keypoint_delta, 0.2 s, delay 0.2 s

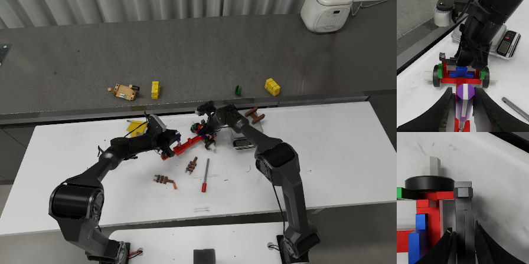R 32 887 570, -24 92 29, 81 3 59, 17. L -98 777 475, 72 47 52, 58 0 -81, 16. Camera 933, -1 85 53, 100 2 0

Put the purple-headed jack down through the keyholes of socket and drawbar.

R500500500514501510487500490 L499511499490501512509501487
